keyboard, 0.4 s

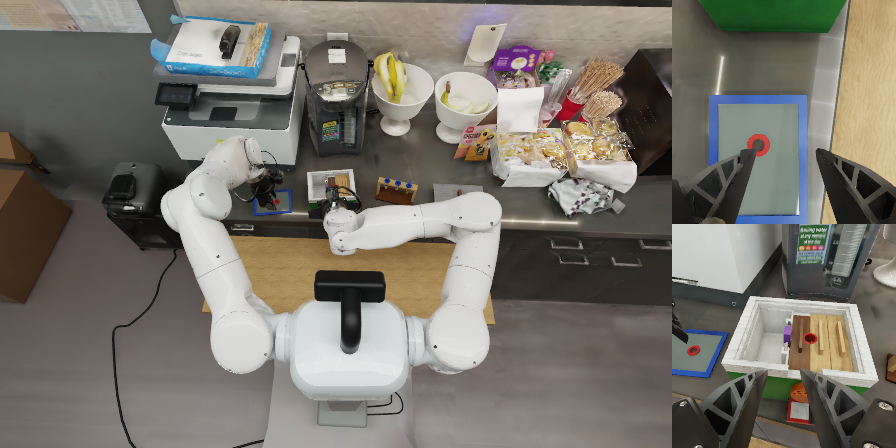R -28 974 633, -16 61 77, 98 -1 20, 25. L -223 1055 680, 22 98 -1, 10 -3 -100, 49. Camera 1101, -1 87 49, 100 1 0

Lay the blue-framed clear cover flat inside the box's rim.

L> d2 f12 s1
